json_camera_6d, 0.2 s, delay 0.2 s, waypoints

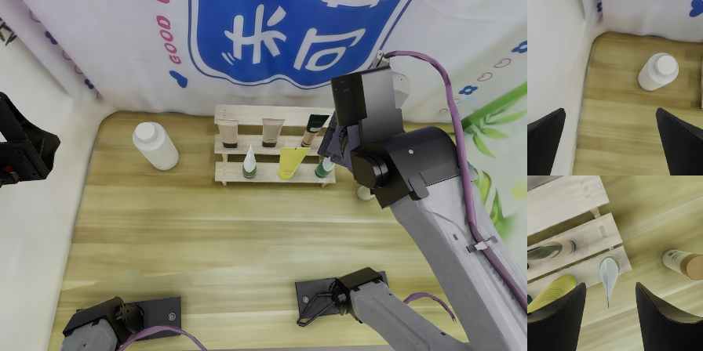R 154 -55 521, 20 -32 93, 93 36 -8, 47. L -331 -46 360, -11 -62 78, 99 -8 8, 87. Camera 663, 6 -31 -95
{"right": {"position": [0.154, -0.055, 0.521], "rotation": [0.312, -0.875, -0.371, 0.929, 0.364, -0.075], "gripper": 0.047}, "left": {"position": [-0.331, -0.046, 0.360], "rotation": [-0.016, -0.783, -0.621, 0.993, -0.083, 0.079], "gripper": 0.087}}

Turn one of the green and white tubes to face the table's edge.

{"right": {"position": [0.150, -0.052, 0.517], "rotation": [0.295, -0.880, -0.373, 0.940, 0.336, -0.049], "gripper": 0.048}, "left": {"position": [-0.331, -0.046, 0.360], "rotation": [-0.016, -0.783, -0.622, 0.993, -0.083, 0.079], "gripper": 0.087}}
